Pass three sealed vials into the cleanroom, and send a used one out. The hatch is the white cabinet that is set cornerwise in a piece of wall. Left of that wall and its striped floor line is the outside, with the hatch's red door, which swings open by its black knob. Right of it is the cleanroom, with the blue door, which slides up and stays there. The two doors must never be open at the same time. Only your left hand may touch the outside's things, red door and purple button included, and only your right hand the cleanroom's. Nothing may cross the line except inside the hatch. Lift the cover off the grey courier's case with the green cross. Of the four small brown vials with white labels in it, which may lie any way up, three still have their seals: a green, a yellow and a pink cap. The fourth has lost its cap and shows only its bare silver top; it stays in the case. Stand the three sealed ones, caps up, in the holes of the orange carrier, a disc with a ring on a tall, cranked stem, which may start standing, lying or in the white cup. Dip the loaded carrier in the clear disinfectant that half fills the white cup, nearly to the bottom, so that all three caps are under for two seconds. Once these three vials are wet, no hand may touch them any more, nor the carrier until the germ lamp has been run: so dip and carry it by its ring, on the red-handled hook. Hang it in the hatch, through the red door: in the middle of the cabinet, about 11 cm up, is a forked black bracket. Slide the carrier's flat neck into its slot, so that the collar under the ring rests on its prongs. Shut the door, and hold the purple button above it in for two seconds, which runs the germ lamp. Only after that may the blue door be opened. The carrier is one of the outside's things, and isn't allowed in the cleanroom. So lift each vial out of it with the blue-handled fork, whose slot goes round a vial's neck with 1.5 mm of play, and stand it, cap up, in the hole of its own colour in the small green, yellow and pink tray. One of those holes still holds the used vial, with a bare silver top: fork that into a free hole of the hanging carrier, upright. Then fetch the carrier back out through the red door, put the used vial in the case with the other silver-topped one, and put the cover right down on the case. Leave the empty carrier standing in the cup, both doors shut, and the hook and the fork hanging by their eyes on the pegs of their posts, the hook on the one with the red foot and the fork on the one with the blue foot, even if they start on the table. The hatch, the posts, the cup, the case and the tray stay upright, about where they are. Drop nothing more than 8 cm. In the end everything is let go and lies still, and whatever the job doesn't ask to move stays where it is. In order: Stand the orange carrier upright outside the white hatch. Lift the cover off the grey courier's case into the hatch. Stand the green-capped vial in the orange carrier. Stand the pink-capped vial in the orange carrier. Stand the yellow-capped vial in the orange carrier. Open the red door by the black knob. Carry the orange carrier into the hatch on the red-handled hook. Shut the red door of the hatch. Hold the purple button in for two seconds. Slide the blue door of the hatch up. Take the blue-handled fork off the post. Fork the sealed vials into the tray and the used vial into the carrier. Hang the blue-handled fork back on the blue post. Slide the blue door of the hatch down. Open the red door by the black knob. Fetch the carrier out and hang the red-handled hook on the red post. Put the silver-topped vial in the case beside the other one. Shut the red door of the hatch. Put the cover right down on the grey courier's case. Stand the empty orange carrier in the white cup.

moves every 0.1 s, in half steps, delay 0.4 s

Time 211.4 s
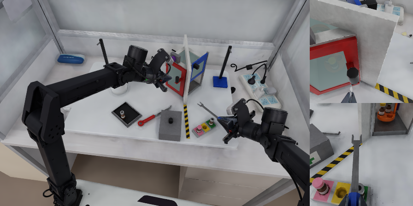C551 R559661355444547568574492566012 L512638388578548540547498412000

R504514575506496497490
R503504548
R495500538
R487498541
R486500543
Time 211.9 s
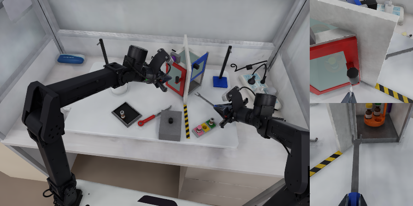C551 R560666373442547566572492569012 L512638388578548540547498412000

R492500536
R493496528
R492494524
R492492522
R494492521
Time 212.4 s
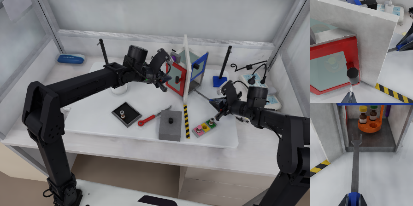C551 R558668382440546565570491571012 L512638388578548540547498412000

R495494519
R495494519
R495494519
R499492514
R502492510
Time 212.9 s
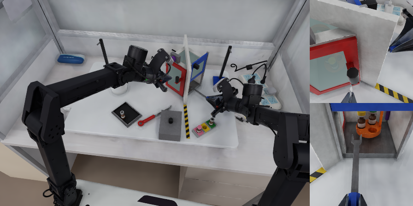C551 R555668385440546565570491570012 L512638388578548540547498412000

R504492509
R504492509
R504492509
R503496506
R503496504
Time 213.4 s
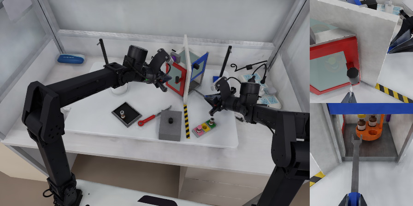C551 R553669387440547565570491570012 L512638388578548540547498412000

hold
hold
hold
hold
R491498508500498502490
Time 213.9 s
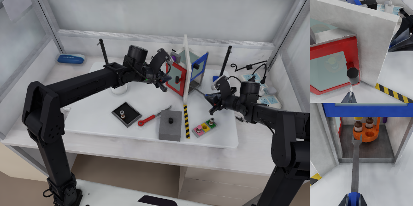C551 R554668388442546567571490569012 L512638388578548540547498412000

R486498515
R484502515
R491504508
R493504507
R492502510
R488502512
R488504512
R492504510
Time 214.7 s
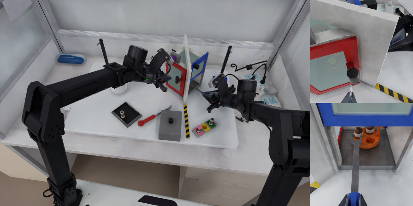C551 R552667390441545567571490570012 L512638388578548540547498412000

R496504503
R500504500
R500504500
R500504500
R500504500
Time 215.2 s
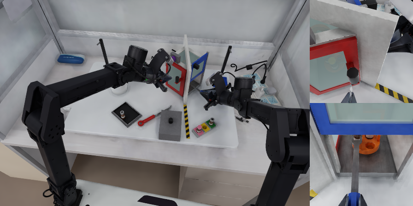C551 R549667393441545567571490570012 L512638388578548540547498412000

R500504500
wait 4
R496502503
R491504506
R489502508
R490500510
R490498512
R490498512
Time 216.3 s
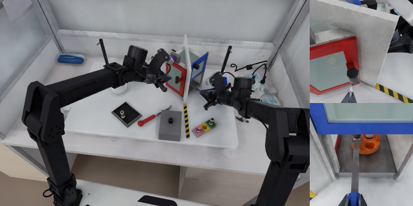C551 R549668393441546566571490570012 L512638388578548540547498412000

R490498510
R490500510
R493500507
hold
hold
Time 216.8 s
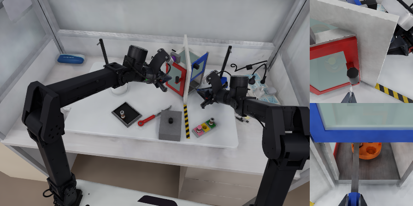C551 R546668396441546566571490570012 L512638388578548540547498412000

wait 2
R500488498
R502476498
R502466498
R502458498
R502470498
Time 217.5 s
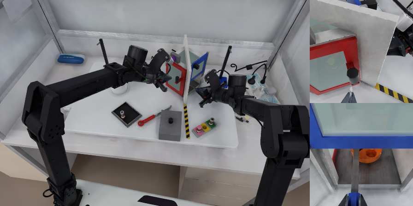C551 R545668397441546566571490570012 L512638388578548540547498412000

R502484498
R500492500
R500490500
R502490500
R502490500
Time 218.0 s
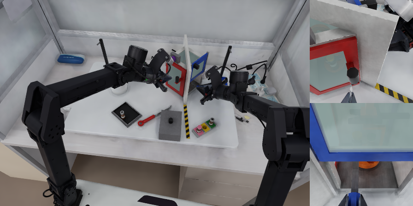C551 R546663396441547566571491570012 L512638388578548540547498412000

R500490500
R500494500
hold
hold
hold
R505498493502502500490
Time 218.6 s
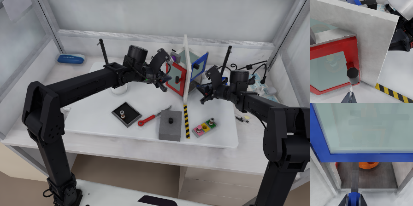C551 R546663396441546566571491570012 L512638388578548540547498412000

R510500486
R510504478
R509506474
R513506471
R517504468
R527506458
R538506452
